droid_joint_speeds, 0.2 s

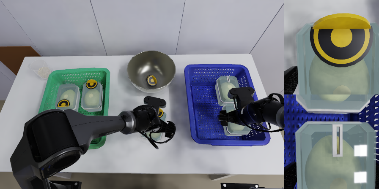R joints 1 89 -33 -20 22 17, 272 -322 62, 26 -9 -96, 0 -100 10, 89. L joints -57 115 -66 19 34 -55, 247 -9 48, 24 -7 -97, -29 -96 -1, 99. Camera 1 5 728, 50 4 -87, 2 -100 -4

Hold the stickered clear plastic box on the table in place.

[0.01, -0.04, -0.02, 0.04, 0.07, -0.03, 0.11, -0.02, -0.02, 0.03, 0.07, -0.02, -0.09, 0.00]
